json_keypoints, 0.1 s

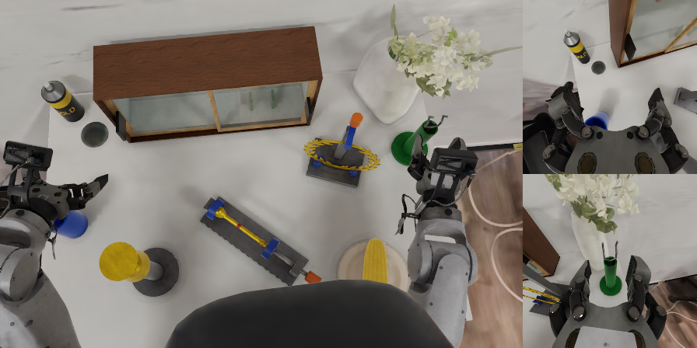R 463 -359 172, 98 -20 -9, -20 -98 0, 66. L 463 348 179, 79 -21 -57, -26 -97 -1, 121. Camera 188 12 975, 28 -3 -96, -9 -100 0
{"right": {"points": [345.4, -335.6, 182.8, 471.1, -317.5, 172.5, 454.0, -401.3, 172.4]}, "left": {"points": [367.9, 373.2, 247.1, 444.8, 280.4, 177.6, 481.6, 416.1, 179.5]}}

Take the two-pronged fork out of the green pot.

{"right": {"points": [341.7, -357.4, 184.4, 464.0, -323.5, 174.4, 457.9, -408.3, 174.1]}}
